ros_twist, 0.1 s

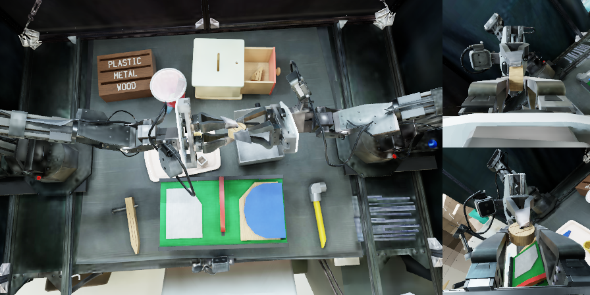R -8 -57 285, 1 100 1, 70 0 -71, 36. L -8 -48 281, 0 -100 0, -71 0 -71, 18. Camera -168 -18 852, 21 -1 -98, -6 -100 -1

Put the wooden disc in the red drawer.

right_twist: {linear: {x: -0.005, y: 0.000, z: 0.000}, angular: {x: -0.07, y: -0.02, z: 0.01}}
right_gripper: {position: 0.000}
left_twist: {linear: {x: -0.005, y: -0.001, z: -0.002}, angular: {x: 0.00, y: 0.00, z: 0.00}}
left_gripper: {position: 0.000}
